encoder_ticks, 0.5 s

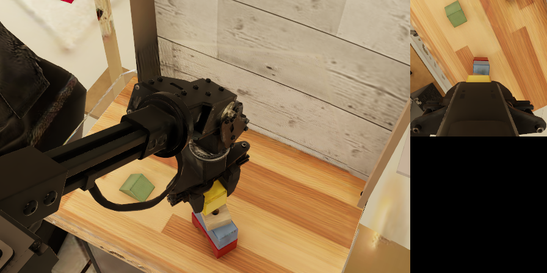R joints -9 -2 36 1 57 -70, 246 -38 108, 0 1 -100, 86 -50 0, 29. Camera -12 -155 636, 51 24 -83, 43 -90 0
1947,2025,2458,2062,2691,1249,29

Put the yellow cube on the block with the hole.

1931,2028,2456,2057,2694,1253,19
